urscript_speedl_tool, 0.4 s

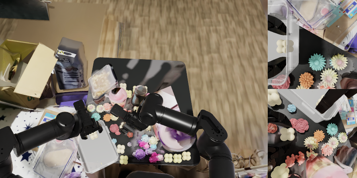R -48 1102 380, -33 93 17, 46 0 89, 44. L -213 1104 336, 0 100 1, 90 -1 43, 64. Camera 1137, 0 87 49, 100 -1 0

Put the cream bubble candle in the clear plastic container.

speedl(in_tool([-0.004, 0.004, -0.025, 0.05, 0.06, -0.07]), a=5) # right
rq_move(179) # right
speedl(in_tool([-0.011, 0.009, -0.058, -0.02, -0.01, -0.01]), a=5) # left
rq_move(78) # left
